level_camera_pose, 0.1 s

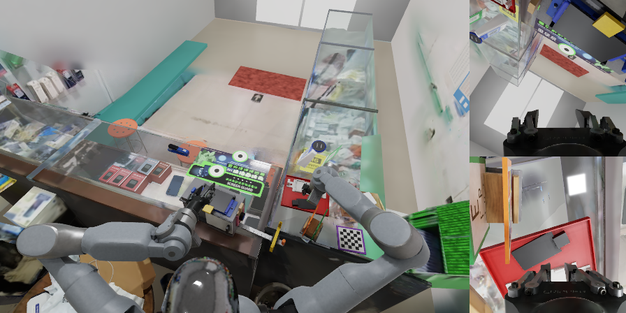R 352 1027 672, 0 93 36, -86 -18 48, 20. L -100 807 574, 27 33 91, -88 47 9, 55. Camera 1154, 0 74 67, 100 -1 0
R588757418500593536414482548020 L475702393527533591412547509055

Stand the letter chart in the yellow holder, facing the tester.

R592752414509596528416492554020 L475702393527533591412547509056
